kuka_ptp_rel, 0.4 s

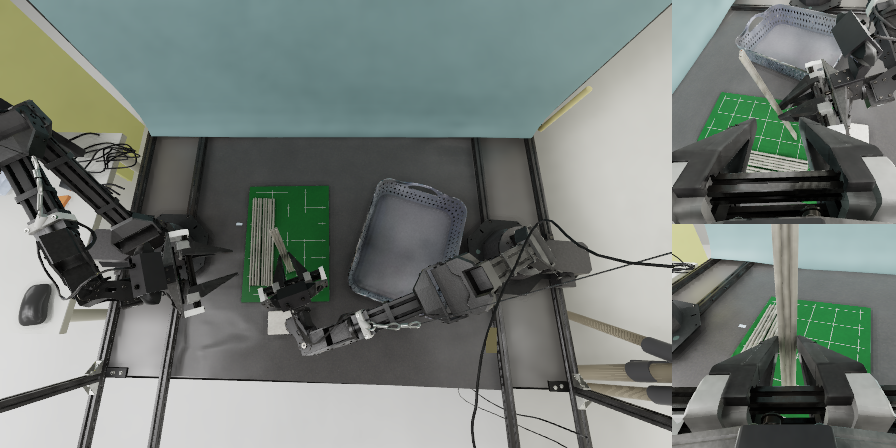R joints 26 56 -33 -77 87 115, -34 120 127, 90 36 -23, 36 -93 -7, 17. L joints -57 -37 49 65 74 -88, -68 205 254, 31 -83 -47, -95 -29 -13, 39. Camera -141 -5 809, 27 1 -96, 2 -100 0

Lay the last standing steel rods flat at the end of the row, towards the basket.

R: PTP_REL {A1 -3.96, A2 -4.45, A3 0.89, A4 13.86, A5 -7.88, A6 -1.91}
R: GRIP(10.4)
L: PTP_REL {A1 -0.47, A2 0.04, A3 -0.29, A4 -0.07, A5 0.50, A6 0.06}
L: GRIP(40.3)
